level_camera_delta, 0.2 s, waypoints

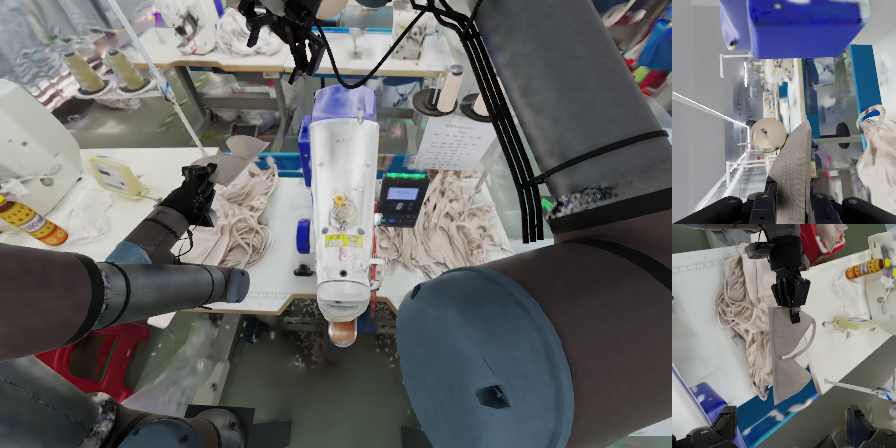R -129 221 540, -50 83 25, -75 -56 35, 88. L -340 469 520, 20 12 97, -10 99 -10, 21. Camera 754, -3 81 59, 100 3 0

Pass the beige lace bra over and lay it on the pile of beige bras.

R500500500 L440586479489485476479
